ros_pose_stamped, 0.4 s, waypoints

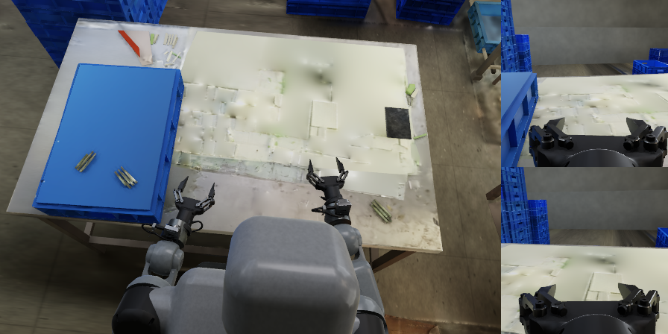R 537 -201 143, 96 16 -24, 17 -99 0, 89. L 419 197 148, 96 -17 -23, -17 -99 2, 89. Camera -34 6 1282, 42 3 -91, 9 -100 1
right_pose: {position: {x: 0.5372, y: -0.2011, z: 0.1432}, orientation: {x: -0.784, y: -0.065, z: -0.614, w: 0.054}}
right_gripper: {position: 0.0894}
left_pose: {position: {x: 0.4194, y: 0.1972, z: 0.1480}, orientation: {x: 0.781, y: -0.060, z: 0.619, w: 0.062}}
left_gripper: {position: 0.0894}

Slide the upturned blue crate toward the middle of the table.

left_pose: {position: {x: 0.4259, y: 0.2328, z: 0.1593}, orientation: {x: 0.798, y: -0.110, z: 0.590, w: 0.044}}
